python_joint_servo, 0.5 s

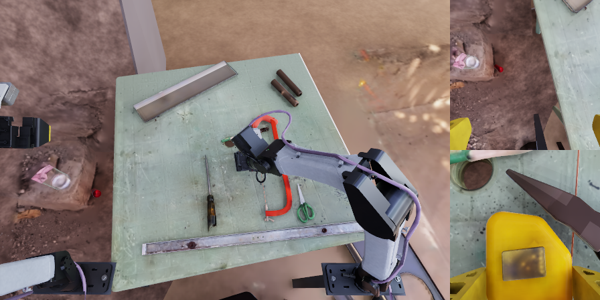R joints 45 118 77 -25 16 32, 359 -103 30, 48 8 -87, 18 -98 0, 59. L joints 12 77 98 -83 5 11, 278 441 313, 48 1 -88, -1 -100 -1, 94. Camera -26 -18 782, 49 0 -87, 0 -100 0
right.servo_j([0.792, 2.055, 1.352, -0.442, 0.284, 0.552])
right.gripper.move(0.059)
left.servo_j([0.202, 1.352, 1.717, -1.445, 0.088, 0.190])
left.gripper.move(0.094)

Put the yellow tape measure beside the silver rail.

right.servo_j([0.838, 2.105, 1.443, -0.482, 0.306, 0.595])
right.gripper.move(0.019)
